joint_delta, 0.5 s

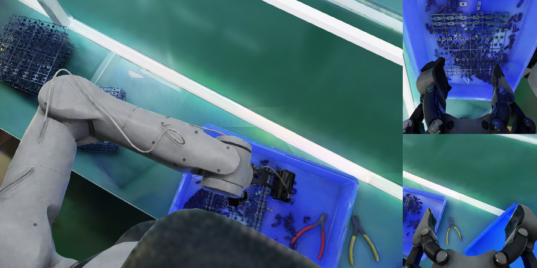R joints -76 -46 122 -105 -22 -28 79, 461 -441 299, 75 33 -57, 39 -92 -2, 121. L joints 18 -65 -6 -111 25 7 -77, 302 -14 131, 6 -24 -97, -97 -24 0, 69. Camera 181 38 977, 22 12 -97, 49 -87 0

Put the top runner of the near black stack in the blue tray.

done
